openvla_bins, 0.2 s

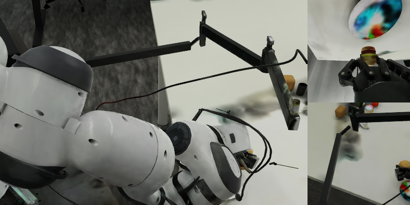R 234 132 1159, 55 18 82, -71 -42 57, 50. Camera 1614, 0 -84 -55

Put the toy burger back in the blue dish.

114 136 115 128 128 127 28
